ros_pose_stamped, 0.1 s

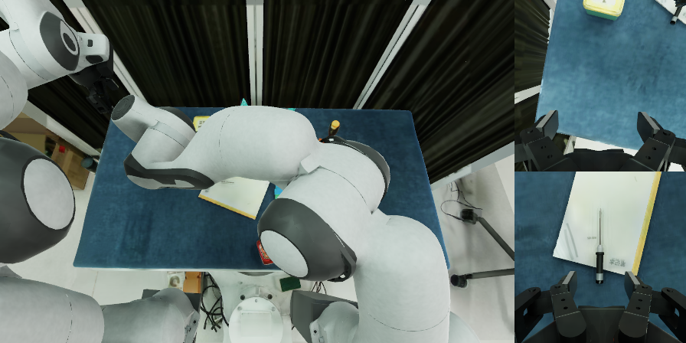R 423 218 91, -4 -30 -95, -100 6 2, 54. L 562 450 248, 2 -9 -100, -96 -27 0, 85. Camera 118 6 872, 38 2 -93, 7 -100 0
right_pose: {position: {x: 0.4231, y: 0.2183, z: 0.0907}, orientation: {x: 0.678, y: -0.719, z: 0.099, w: 0.120}}
right_gripper: {position: 0.0540}
left_pose: {position: {x: 0.5615, y: 0.4499, z: 0.2479}, orientation: {x: 0.798, y: -0.601, z: 0.037, w: 0.029}}
left_gripper: {position: 0.0849}

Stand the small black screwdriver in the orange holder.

right_pose: {position: {x: 0.4267, y: 0.2192, z: 0.0855}, orientation: {x: 0.673, y: -0.721, z: 0.113, w: 0.122}}
right_gripper: {position: 0.0543}
left_pose: {position: {x: 0.5616, y: 0.4497, z: 0.2480}, orientation: {x: 0.798, y: -0.601, z: 0.037, w: 0.028}}
